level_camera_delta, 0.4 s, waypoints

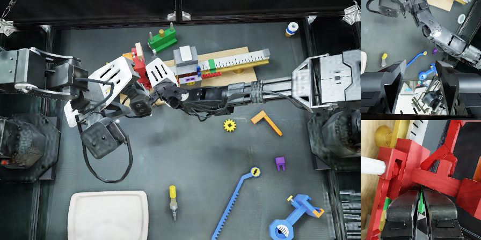R -92 781 373, -52 57 64, -37 -82 44, 0. L -87 534 185, 51 86 7, 77 -49 40, 43. Camera 885, 0 96 27, 100 0 0

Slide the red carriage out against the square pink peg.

R482496492500498501500 L500500500500500500501
